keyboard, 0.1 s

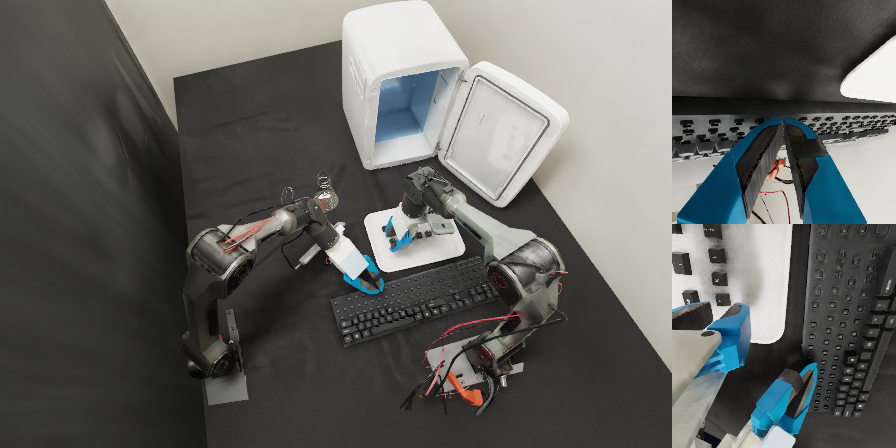R 146 912 444, 0 100 2, 27 2 -96, 28. L 94 924 310, 56 73 -38, 73 -22 65, 0. Camera 955, -1 88 48, 100 2 0

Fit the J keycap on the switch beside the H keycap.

R> s1
